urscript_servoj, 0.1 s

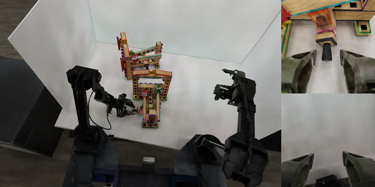R joints -21 -33 42 2 68 -2, 219 -357 256, 19 -5 -98, -33 -94 -1, 55. L joints -10 22 57 -91 44 -17, 228 100 42, 3 -71 -71, -100 -5 1, 41. Camera -197 31 996, 50 3 -87, 7 -100 1
servoj([-0.3637, -0.5753, 0.7320, 0.0381, 1.1915, -0.0416]) # right
rq_move(50) # right
servoj([-0.1690, 0.3894, 0.9887, -1.5894, 0.7754, -0.2983]) # left
rq_move(101) # left

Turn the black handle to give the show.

servoj([-0.3629, -0.5583, 0.7288, 0.0302, 1.1891, -0.0365]) # right
rq_move(46) # right
servoj([-0.1893, 0.4170, 0.9837, -1.6190, 0.7701, -0.2818]) # left
rq_move(104) # left
